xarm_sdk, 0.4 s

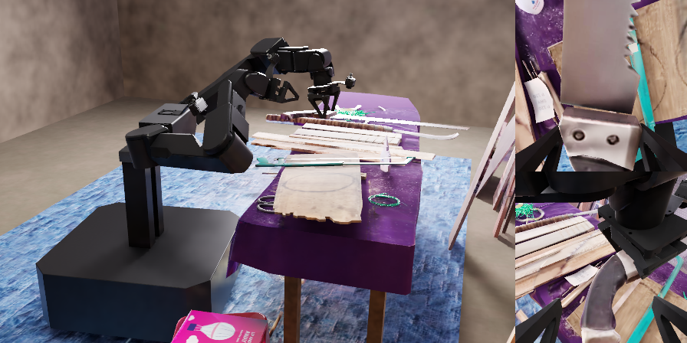R 512 -31 266, 69 61 -39, 69 -72 8, 79. L 632 5 208, 18 -8 -98, -30 -95 3, 65. Base. Camera 744 -1788 661, -17 92 -34, 98 18 0
right.set_servo_cartesian([511.7, -30.9, 266.1, 168.3, -66.6, 54.4])
right.set_gripper_position(670)
left.set_servo_cartesian([632.4, 4.8, 207.8, 178.5, -11.3, -17.3])
left.set_gripper_position(556)
base.move(0.0, 0.0, 0.0)

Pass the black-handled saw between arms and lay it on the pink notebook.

right.set_servo_cartesian([511.8, -30.9, 266.1, 168.2, -66.6, 54.4])
right.set_gripper_position(679)
left.set_servo_cartesian([633.8, -0.5, 209.4, 178.0, -11.5, -18.0])
left.set_gripper_position(210)
